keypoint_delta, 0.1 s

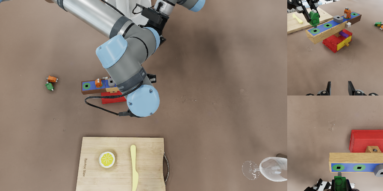R -5 648 358, -7 77 64, -99 2 -13, 24. L 29 715 533, -39 73 -56, -82 0 57, 38. Camera 803, 4 92 39, 100 -4 0

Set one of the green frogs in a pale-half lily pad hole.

R501501498479498500526498507 L500500500504500497496500502
